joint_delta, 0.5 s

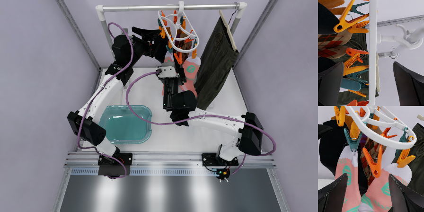R joints 64 91 72 62 62 -55, 320 -32 437, 95 -7 31, -16 -95 25, 55. L joints -25 95 99 1 7 -83, 455 40 479, 85 -52 8, -14 -7 99, 70. Camera -122 17 865, 49 3 -87, 1 -100 -3

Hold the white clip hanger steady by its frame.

R480497496480486524501 L465567587481464510500
